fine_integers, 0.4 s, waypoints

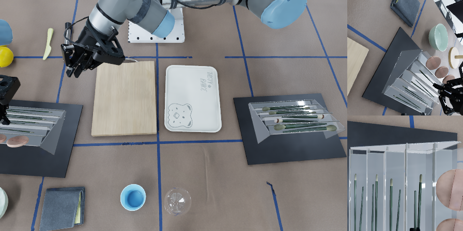R 544 -498 115, 26 -3 -96, 96 -10 26, 4. L 444 -257 234, 32 -62 -72, 32 -64 70, 21. Camera 847 -13 808, -40 8 -91, 6 100 6
54432,-49804,11513,21798,19585,2590,359,44403,-25683,23377,23164,5538,2276,2143

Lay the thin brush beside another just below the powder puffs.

54596,-49724,10607,21790,19581,2609,179,44403,-25678,23369,23164,5539,2281,2109
